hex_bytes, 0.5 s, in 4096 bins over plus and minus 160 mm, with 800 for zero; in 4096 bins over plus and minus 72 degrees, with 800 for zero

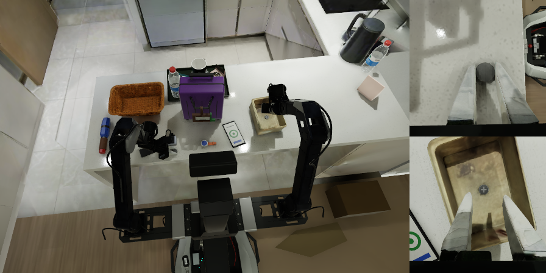R 311 949 638, 11 83 54, 99 -6 -12, 34. L -176 1053 460, 64 76 8, 11 1 -99, 21. Camera 1065, -2 89 46, 100 2 0

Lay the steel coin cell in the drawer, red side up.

7C27B17DD82A7BD82AA498467ED7B9800800800D0A
